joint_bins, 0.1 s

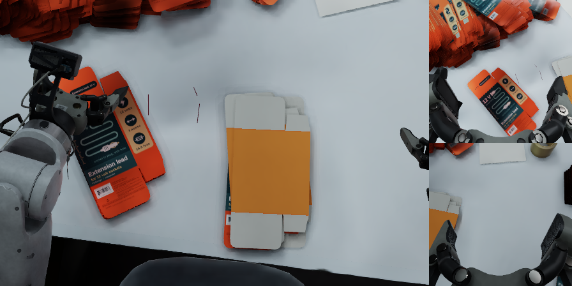R joints -86 -72 112 -117 -57 -25 65, 460 -340 250, 78 23 -58, 29 -96 0, 121. L joints 89 -85 -93 -127 77 -8 -64, 458 239 275, 81 -14 -57, -17 -99 0, 121. Camera 193 -2 1316, 17 2 -98, 13 -99 0

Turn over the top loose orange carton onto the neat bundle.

131 129 126 126 130 132 137 255 125 128 127 128 124 129 120 255
